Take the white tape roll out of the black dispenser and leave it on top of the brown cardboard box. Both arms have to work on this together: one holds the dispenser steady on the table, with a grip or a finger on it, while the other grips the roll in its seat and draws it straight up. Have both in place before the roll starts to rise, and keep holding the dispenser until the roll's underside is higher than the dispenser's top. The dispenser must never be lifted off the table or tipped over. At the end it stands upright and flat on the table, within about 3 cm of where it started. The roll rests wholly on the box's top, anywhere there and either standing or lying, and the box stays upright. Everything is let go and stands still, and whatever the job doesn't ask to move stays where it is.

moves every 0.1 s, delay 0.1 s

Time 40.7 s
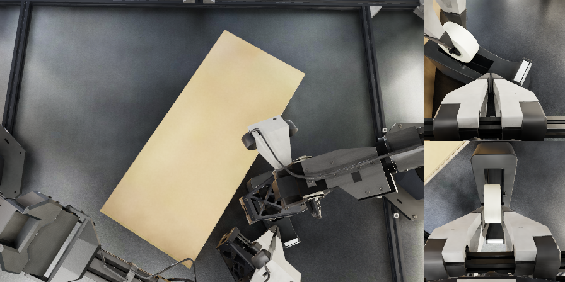C574 R537677276499600498593502536019 L540689265547551572576518438000

R501477500 L498513505
R501490500 L497513505
L497513505
L497513505
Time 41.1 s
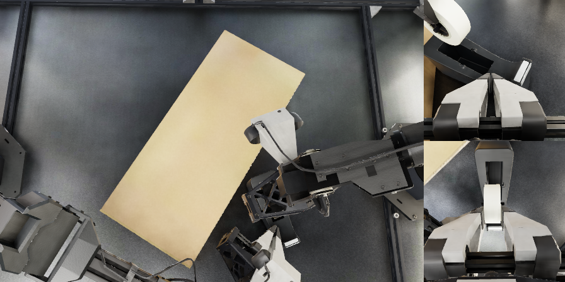C574 R537670276499600498593502536019 L540689265547551572576518438000

L498513506
L497513506
L497513505
L498513506
L497513505
L497513505
L497513505
L498512505
L498512505
R497486502 L496496503
R493472504 L494479502
R481461512 L487469493
R471456519 L482460483
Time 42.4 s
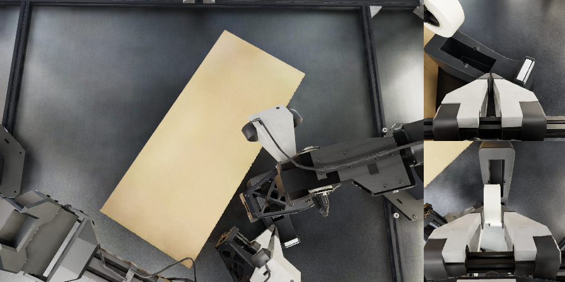C574 R535664276499600498593501537019 L538689265545552572576520438000

R467466524 L483464475
R467478524 L485475470
R468485522 L486483472
R467492523 L493485483
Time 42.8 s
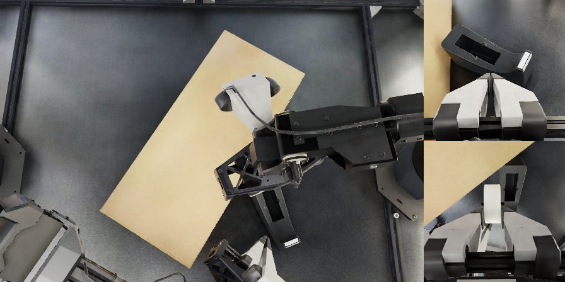C574 R524652283498600498593502537019 L533682258544553573576521439000

R467498523 L497485492
R470501521 L501486498
R478501516 L502485498
R484507512 L502485498
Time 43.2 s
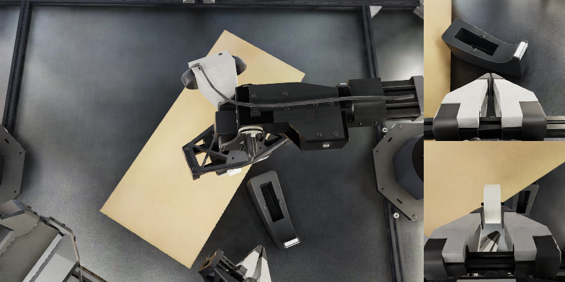C574 R513651290499600498593502536019 L531682255544553573576522438000

R487511509 L501486498
R489512508 L501489498
R490510508 L501491498
R491508507 L501495499
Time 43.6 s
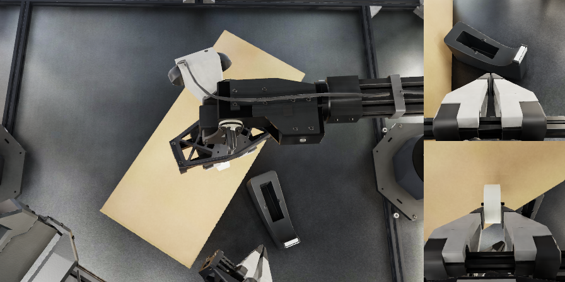C574 R509654292500600498593501536019 L531679255544552573576520439000

R494506506 L500498500
R496507505
R498507503
R498509503
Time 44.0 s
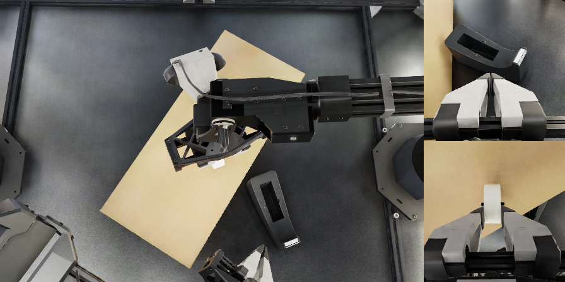C574 R507656293499600498593502536019 L531678255545552573577520439000

R500510503
R502508503
R502506503
R502505503
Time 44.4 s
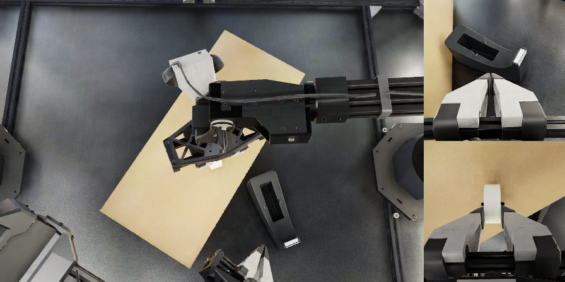C574 R507658293498600498593503536019 L531678255545552573577520439000

R502504503
R502504503
R502504503
R502503502
R501502501
hold
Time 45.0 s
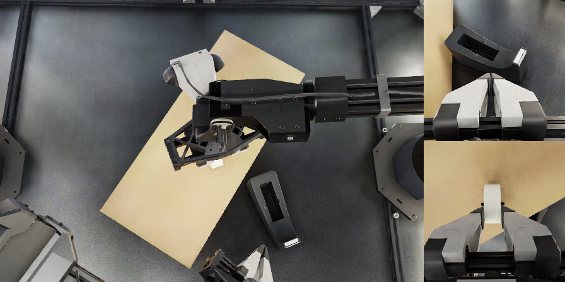C574 R507658294499600498593502536019 L531678255545552573577520439000

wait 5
R500500499501500499528
R500500499501500499528
R500500500500500500523
R499498499500500501505
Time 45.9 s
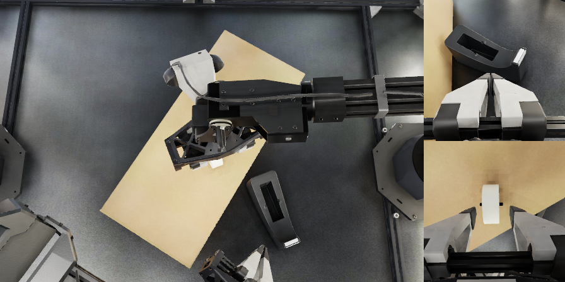C574 R507659294500600499593500536043 L531678255545552573576520439000

R499498499
R499498499
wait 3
R500488500
R500479500
R500460500
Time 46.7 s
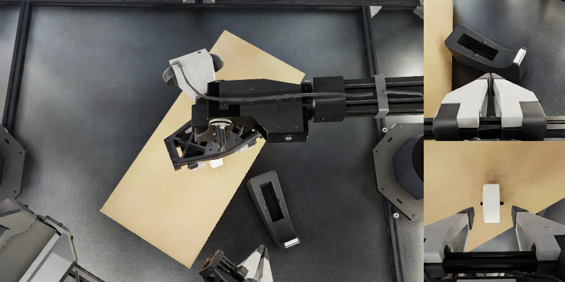C574 R507657294500600499593500536046 L531678255545552573576520439000

R500446500
R500458500
R501476499
R500490499
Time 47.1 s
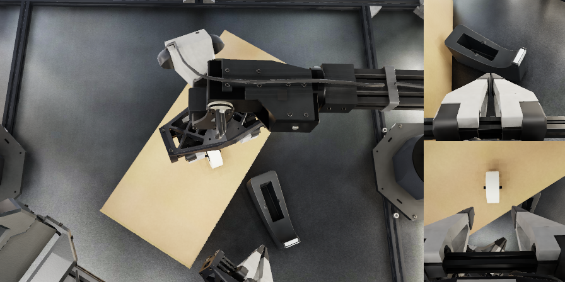C574 R507646294501600499593500536046 L531678255545552573576520439000

R500493499
R500494499
R500495499
R501495499
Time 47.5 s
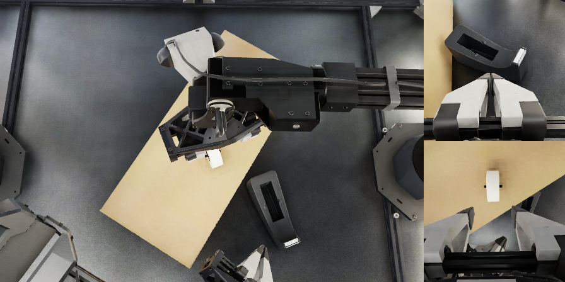C574 R507645294500600499593500536046 L531678255545552573576520439000

R500497499
R500498499
hold
hold
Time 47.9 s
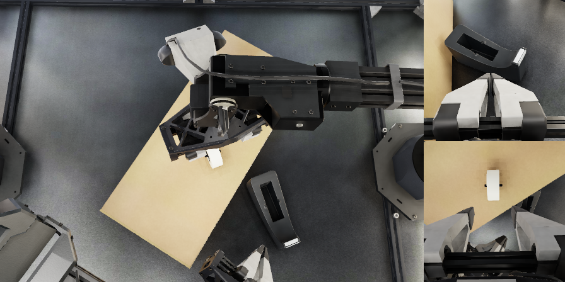C574 R507644294499600499593501536046 L531678255545552573576520439000

hold
hold
hold
hold
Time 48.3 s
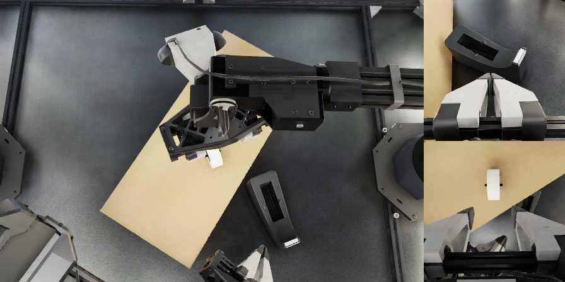C574 R507644294499600499593501536046 L531678255545552573576520439000

hold
hold
hold
hold
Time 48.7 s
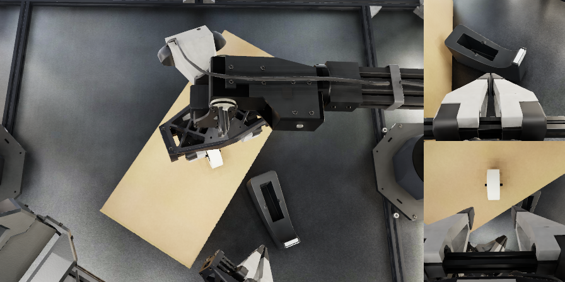C574 R507644294499600499593501536046 L531678255545552573576520439000

hold
hold
hold
hold
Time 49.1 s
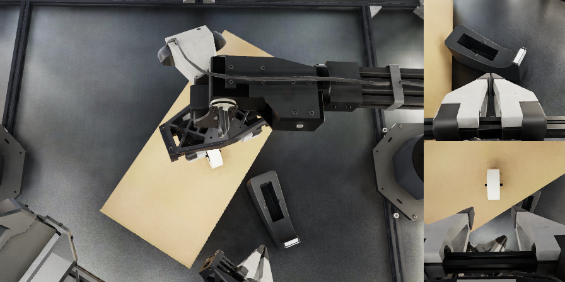C574 R507644294499600499593501536046 L531678255545552573576520439000

done
